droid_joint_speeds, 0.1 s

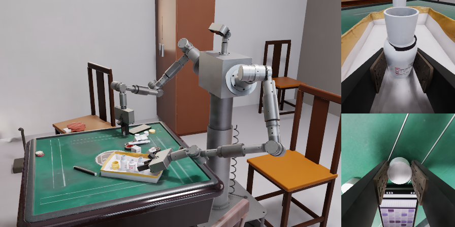R joints 135 -90 -93 -72 27 109 0, 497 -258 21, -1 1 -100, 43 -91 -1, 29. L joints 82 78 -51 -92 25 13 -60, 525 234 34, 73 -53 -43, -59 -81 0, 34. Camera 902 1674 862, -33 -88 -34, -94 35 0

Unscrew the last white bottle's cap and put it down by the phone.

[-0.03, 0.00, -0.02, -0.08, -0.03, -0.03, 0.02, 0.45, 0.00, 0.00, 0.00, 0.00, 0.00, 0.00, 0.00, 0.39]
